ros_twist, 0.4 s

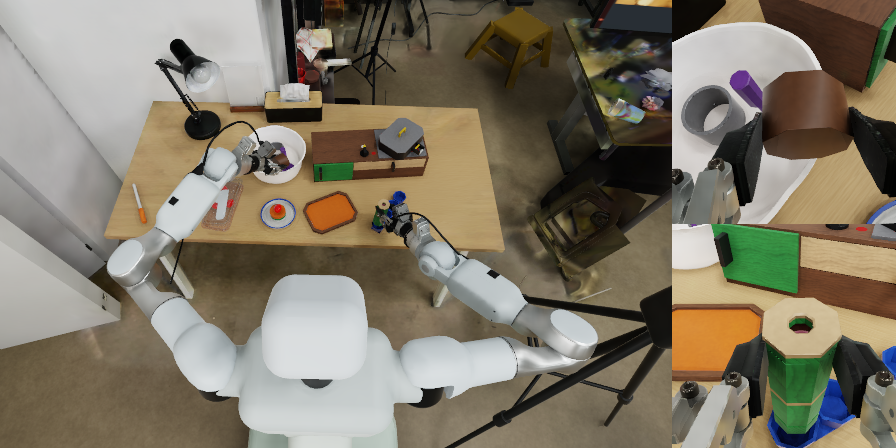R 561 -182 134, 82 43 -38, 47 -88 0, 38. L 729 169 143, 59 -46 -66, -69 -71 -12, 50. Camera -146 -24 1243, 50 -1 -87, 2 -100 2

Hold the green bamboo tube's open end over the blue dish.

right_twist: {linear: {x: 0.000, y: 0.000, z: 0.004}, angular: {x: 0.00, y: -0.01, z: 0.00}}
right_gripper: {position: 0.000}
left_twist: {linear: {x: 0.158, y: 0.130, z: -0.015}, angular: {x: 0.64, y: 0.37, z: 0.27}}
left_gripper: {position: 0.008}
